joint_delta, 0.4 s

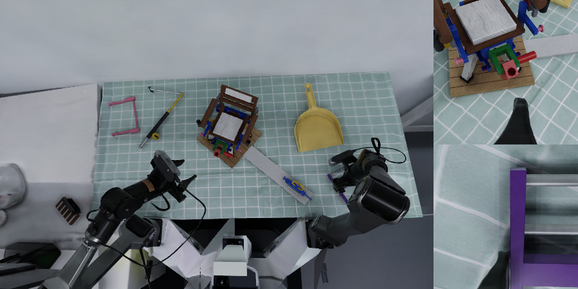R joints -32 97 -37 -7 42 -51, 166 -431 18, -17 -3 -99, 42 -91 -4, 80. L joints -31 42 -42 -21 47 27, 167 132 275, 49 -60 -64, -78 -63 -1, 54. Camera 0 -11 1062, 30 6 -95, 1 -100 -6

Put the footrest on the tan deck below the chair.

R514399464506598501459 L541510499531466456500
